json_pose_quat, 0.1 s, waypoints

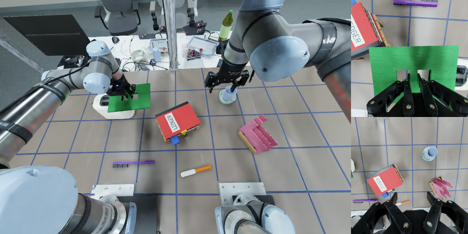R 498 -215 373, -1 -1 -100, -1 -100 1, 87. L 608 266 210, 0 0 -100, -8 100 0, 24. Camera 181 -34 810, 42 3 -91, -2 -100 -5
{"right": {"position": [0.498, -0.215, 0.373], "rotation": [0.005, 1.000, -0.005, -0.004], "gripper": 0.087}, "left": {"position": [0.608, 0.266, 0.210], "rotation": [0.002, -0.042, 0.999, 0.000], "gripper": 0.024}}

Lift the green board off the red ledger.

{"right": {"gripper": 0.088}, "left": {"position": [0.618, 0.389, 0.195], "rotation": [-0.001, -0.019, 1.000, 0.000], "gripper": 0.000}}
